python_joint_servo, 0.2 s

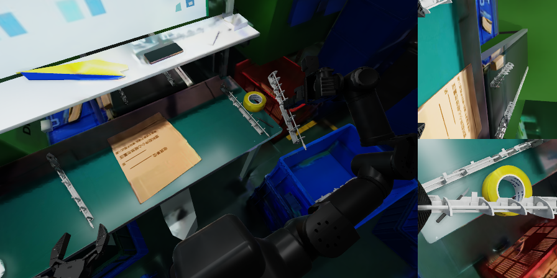R joints -96 -92 68 -80 -159 74 -75, 409 -590 239, 41 -13 -90, -44 -90 -6, 5. L joints 32 11 53 -156 36 51 -33, 371 342 161, 93 -25 -27, -26 -97 1, 108. Camera 96 -1 864, 46 -26 -85, -49 -87 0
right.servo_j([-1.679, -1.610, 1.186, -1.395, -2.782, 1.297, -1.316])
right.gripper.move(0.005)
left.servo_j([0.556, 0.199, 0.930, -2.716, 0.626, 0.894, -0.580])
left.gripper.move(0.108)

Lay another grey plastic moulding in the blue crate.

right.servo_j([-1.745, -1.884, 1.222, -1.606, -2.573, 1.256, -1.033])
right.gripper.move(0.000)
